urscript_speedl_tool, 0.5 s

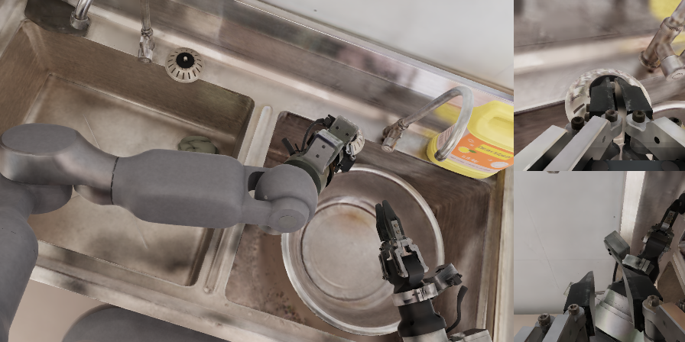R 335 665 160, -25 1 97, 11 99 2, 27. L 344 801 346, 59 52 62, 78 -15 -61, 6. Camera 863, 18 94 30, 98 -19 0

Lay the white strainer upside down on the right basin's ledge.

speedl(in_tool([0.000, 0.000, 0.000, 0.00, 0.00, 0.00]), a=5) # right
rq_move(174) # right
speedl(in_tool([0.006, -0.005, 0.039, 0.10, 0.03, 0.12]), a=5) # left
rq_move(255) # left
